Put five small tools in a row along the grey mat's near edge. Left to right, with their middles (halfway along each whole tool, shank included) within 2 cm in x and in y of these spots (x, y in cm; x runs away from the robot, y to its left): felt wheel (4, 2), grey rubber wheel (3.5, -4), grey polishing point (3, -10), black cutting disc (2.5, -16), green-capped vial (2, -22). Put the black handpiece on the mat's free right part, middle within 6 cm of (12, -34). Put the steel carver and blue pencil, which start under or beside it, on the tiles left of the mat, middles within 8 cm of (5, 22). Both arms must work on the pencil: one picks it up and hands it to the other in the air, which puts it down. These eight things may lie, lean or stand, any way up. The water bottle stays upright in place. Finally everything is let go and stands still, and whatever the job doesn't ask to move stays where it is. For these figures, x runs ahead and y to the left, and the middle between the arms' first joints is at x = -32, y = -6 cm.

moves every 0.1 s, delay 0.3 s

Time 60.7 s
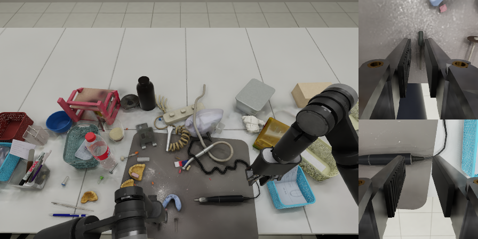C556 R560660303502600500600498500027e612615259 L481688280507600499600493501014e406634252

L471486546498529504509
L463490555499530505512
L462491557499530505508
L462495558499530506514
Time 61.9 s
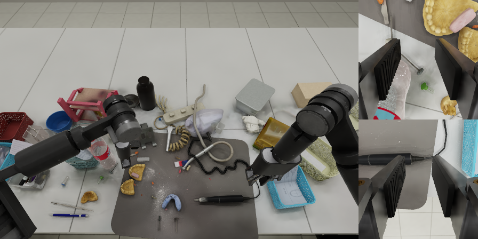C556 R560660303502600500600498500027e612615259 L448679328483599500534505406036e400601277

L498500502e505505497
L503501498
hold
hold
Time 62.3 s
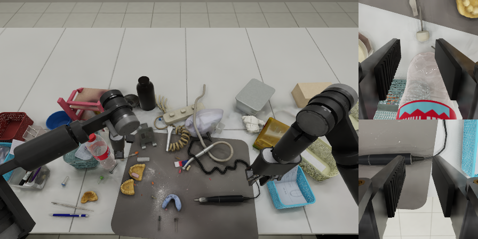C556 R560660303502600500600498500027e612615259 L442679338480598505515508402036e400599278

hold
L499508499500505501500
L498516498500510501500
L497522498500508500500
L495524499500505500500
L496518499e501517492
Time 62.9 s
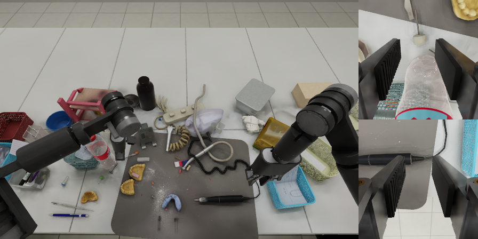C556 R560660303502600500600498500027e612615259 L443682337480598505510507401036e400600277

L497511499e504514492
L502508497
L500505499
L499503500
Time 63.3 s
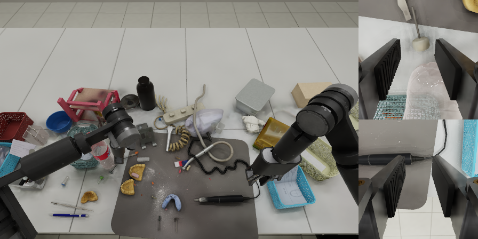C556 R560660303502600500600498500027e612615259 L441689337480598507503508400036e399606275

L499502500
L499501500500500500477
L500501500500500500477
L500500500500500500485
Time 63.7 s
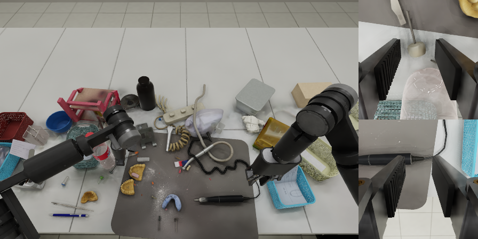C556 R560660303502600500600498500027e612615259 L442691336480598507503507400036e399607274

hold
hold
hold
L501497500500500500506
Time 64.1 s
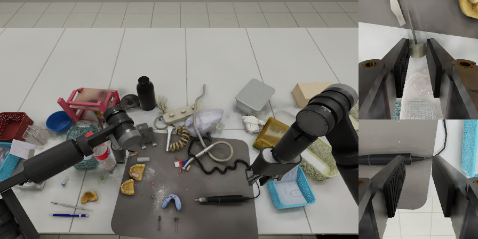C556 R560660303502600500600498500027e612615259 L442691336481598507503507400018e399607274

L501493500
L502485500
L504480499
L505481500
L504483500
L502490500
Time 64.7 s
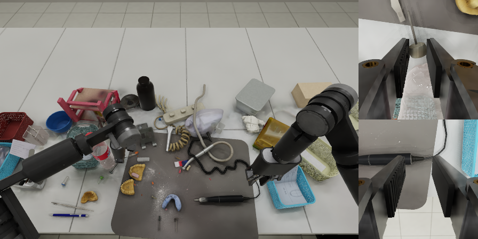C556 R560660303502600500600498500027e612615259 L441688336480598506503507400018e399607274

L501496500
hold
hold
hold
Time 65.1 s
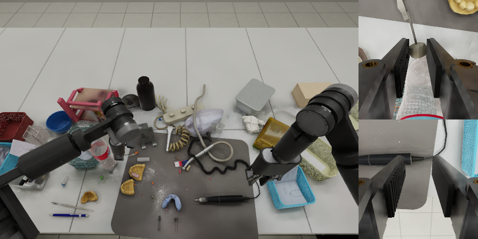C556 R560660303502600500600498500027e612615259 L443682336480598507503507400018e400605275

hold
L502499489500496499500
L504498479500493499500
L506499462500489498500
L509499448500484498500
L512500442500479496500
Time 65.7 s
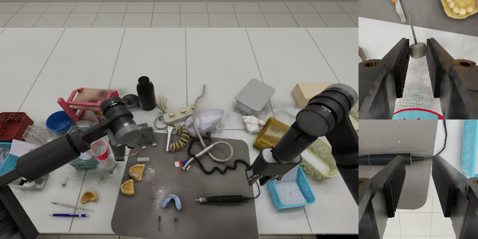C556 R560660303502600500600498500027e612615259 L444681333481598506507508401018e399607274

L512501440500475496500
L510503445501469495500
L510504450502463494500
L510505454502462494500
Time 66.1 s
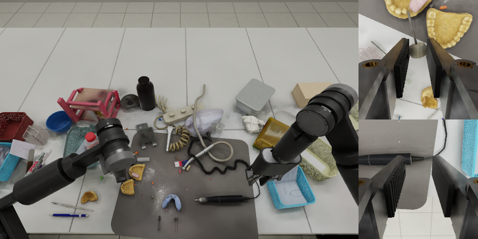C556 R560660303502600500600498500027e612615259 L447679312483598502536508407018e397620267

L510505457502462494500e505529468
L510506460502462494500e503526469
L508505464502463495500
L506508469501467495500
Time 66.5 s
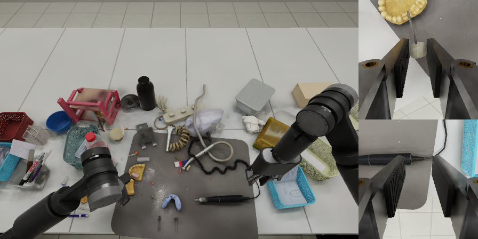C556 R560660303502600500600498500027e612615259 L450680293490600499582507443018e400635253

L507509475501473496500
L504515483501486498500e492512486
L503521489e482508496
L496518497
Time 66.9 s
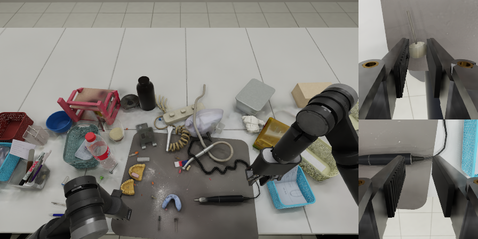C556 R560660303502600500600498500027e612615259 L452682281498600499600502493018e402644240

L497512499
L499507499
L499505499
L500503500e492498507
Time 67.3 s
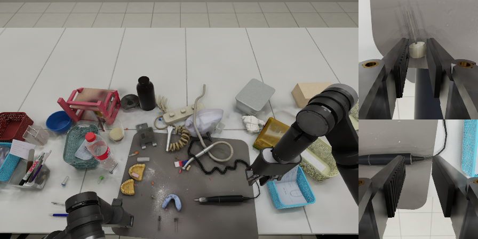C556 R560660303502600500600498500027e612615259 L454688277500600500600500500018e399648236

L500502500e491498508
L498501502500500500514
L499501501500500500512
L499500501500500500509
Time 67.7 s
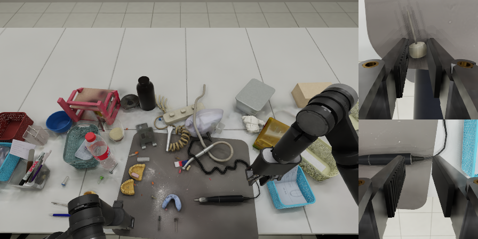C556 R560660303502600500600498500027e612615259 L454690276500600500600500501018e398648237

hold
hold
hold
hold
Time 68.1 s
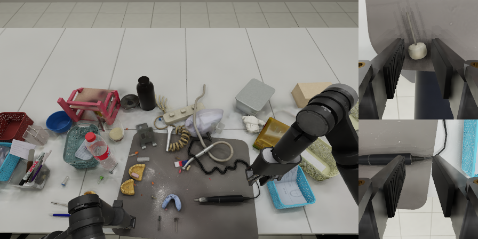C556 R560660303502600500600498500027e612615259 L454691276500600500600500500028e397648238

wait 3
L500487500
L500475500
L496472508501501500500
L490474515502503500500
L477481529504507499500e475489524
L466488541506510499500e460489527
L455495549507509500500
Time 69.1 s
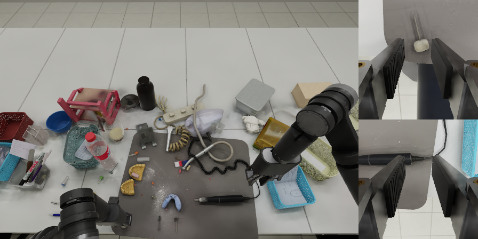C556 R560660303502600500600498500027e612615259 L452684277499600499600501500028e399646240

L454499550507509500500
L454503548507510500500
L456506546506510500500
L466506533504507500500
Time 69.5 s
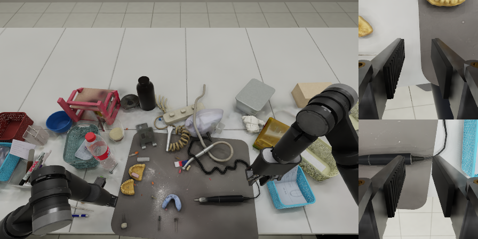C556 R560660303502600500600498500027e612615259 L438678294501600507599500484028e384641250

L476504521503504500500
L489502510
L495501503
L499500500
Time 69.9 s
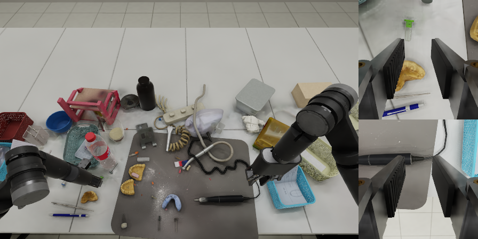C556 R560660303502600500600498500027e612615259 L425680309504599514596500472028e367638253

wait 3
L500508502500505500500
L499517505500510501500
L497522505500508501500
L498524504500505500500
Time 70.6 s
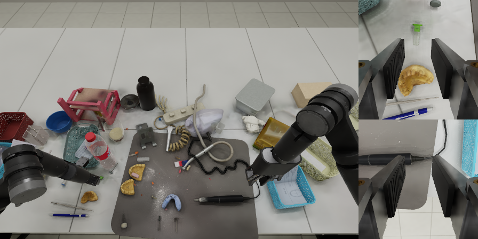C556 R560660303502600500600498500027e612615259 L422680311504599515595500470028e365638254

L499518502
L498512500
L500506500
L500504500
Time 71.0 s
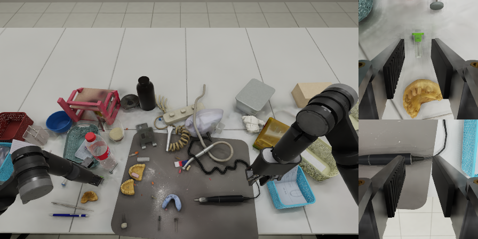C556 R560660303502600500600498500027e612615259 L423688314507599516591500459028e361638252

L500503500
L500502500
L500501500500500500479
L500501500500500500479
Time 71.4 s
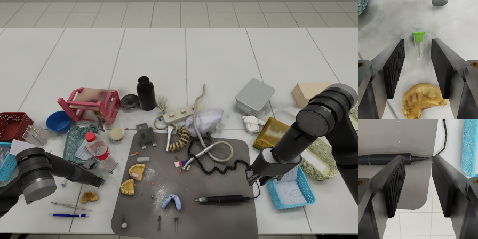C556 R560660303502600500600498500027e612615259 L423691314507599515591500459028e360639251

L500500500500500500486
hold
hold
hold
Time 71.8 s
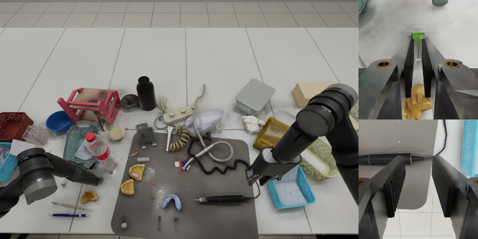C556 R560660303502600500600498500027e612615259 L423691314507599515591500459008e360639251

L500496500
L500493499
L499486498
L499480497
L499479498e507498504
L500482499e507499503
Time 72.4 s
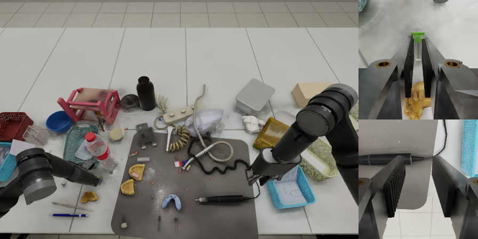C556 R560660303502600500600498500027e612615259 L422690314506599515591501458008e360639251

L502490499
L501497500
hold
hold
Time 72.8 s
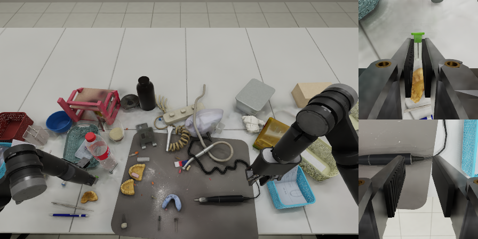C556 R560660303502600500600498500027e612615259 L421684312506599515591501458008e362638253

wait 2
L510499496498499499500
L519498492497498498500
L538497484496495495500
L550497478495493493500
L559496474494494492500
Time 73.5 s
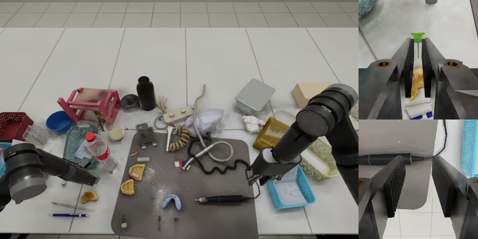C556 R560660303502600500600498500027e612615259 L424682311507599514591499459008e365638253

L561497473493493492500
L563497472493492492500
L562498472493493492500
L562499472494494492500e530500493
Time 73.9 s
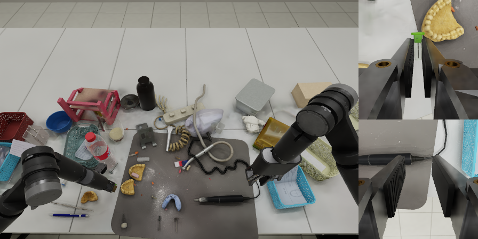C556 R560660303502600500600498500027e612615259 L444680303515599507594488470008e378640252

L562499472496494493500e526499494
L559500473497495494500
L560502472496494493500
L560503471495493492500
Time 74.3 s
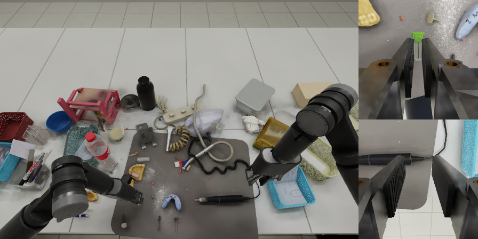C556 R560660303502600500600498500027e612615259 L469680292526597501595475483008e393641248

L560504470495493492500e521501488
L550505475496494493500e512500494
L537507483497496495500
L525513489498498497500
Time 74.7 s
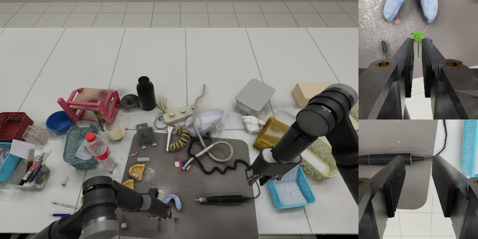C556 R560660303502600500600498500027e612615259 L490681283534594499594466493008e404642243

L517518494
L509516497
L504511499
L503506500
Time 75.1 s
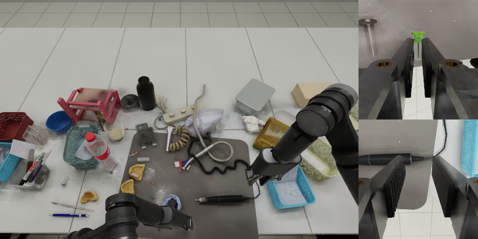C556 R560660303502600500600498500027e612615259 L508685275542591497591458501008e408642240

L502504499e497498506
L501503500e497498506
L499502502
L500501501500500501512
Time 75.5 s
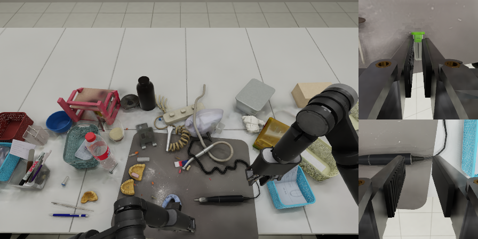C556 R560660303502600500600498500027e612615259 L511689274542591497591458501008e408642240

L500501500500500500512
L500500500500500500509
hold
hold
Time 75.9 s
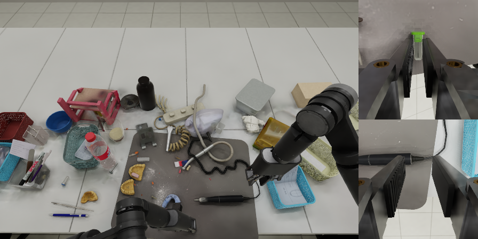C556 R560660303502600500600498500027e612615259 L511690275542591497591458501010e407642241

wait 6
L495488500
L489476500
L481474507500507501500
L475477513499514503500
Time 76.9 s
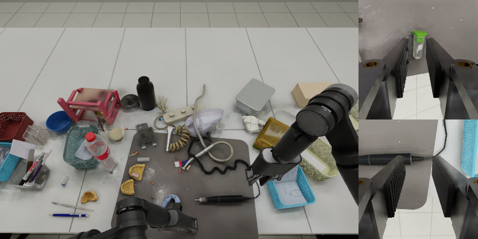C556 R560660303502600500600498500027e612615259 L510689274541591497591459501018e407641242

L464482526499525506500
L458486533499534508500e487451555
L452487540499535509500e490441555
L449487542499535509500
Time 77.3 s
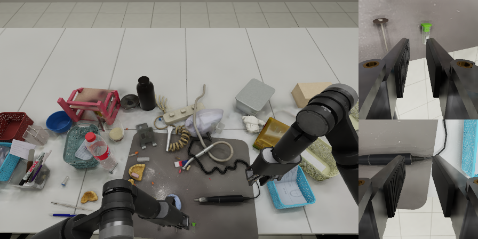C556 R560660303502600500600498500027e612615259 L503680275539592491591460491018e406638247

L448489543499533509500
L446492542499532509500
L452493538502532508500
L458496533504533508500
